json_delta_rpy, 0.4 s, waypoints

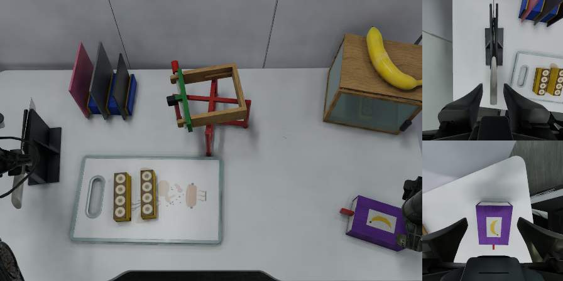R 222 -411 89, -1 -7 -100, -96 30 -1, 99. L 301 453 181, 12 6 -99, 12 -99 -4, 41. Camera 5 4 999, 41 2 -91, 2 -100 -2

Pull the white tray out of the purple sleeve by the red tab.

{"right": {"position": {"x": -2.9, "y": 3.8, "z": -39.5}, "rotation": {"roll": 0.3, "pitch": 0.4, "yaw": -1.0}, "grip": 1.00}, "left": {"position": {"x": -0.1, "y": 0.1, "z": 0.0}, "rotation": {"roll": 0.1, "pitch": 0.0, "yaw": 0.0}, "grip": 0.42}}
